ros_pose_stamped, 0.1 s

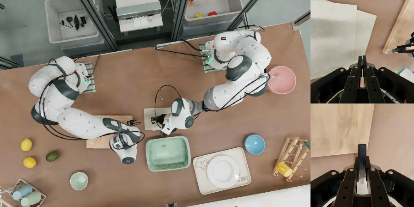R 346 -178 64, -58 4 -82, -82 2 58, 12. L 348 -27 67, -14 -58 -80, 14 -82 56, 4. Camera 344 -4 1380, -7 1 -100, 18 98 0
right_pose: {position: {x: 0.3459, y: -0.1779, z: 0.0644}, orientation: {x: 0.663, y: -0.685, z: -0.227, w: 0.201}}
right_gripper: {position: 0.0122}
left_pose: {position: {x: 0.3482, y: -0.0265, z: 0.0674}, orientation: {x: 0.949, y: 0.046, z: -0.090, w: 0.299}}
left_gripper: {position: 0.0043}

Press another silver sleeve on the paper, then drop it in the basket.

right_pose: {position: {x: 0.3460, y: -0.1777, z: 0.0642}, orientation: {x: 0.663, y: -0.685, z: -0.227, w: 0.201}}
right_gripper: {position: 0.0000}
left_pose: {position: {x: 0.3478, y: -0.0365, z: 0.0863}, orientation: {x: 0.897, y: 0.315, z: -0.169, w: 0.260}}
left_gripper: {position: 0.0000}
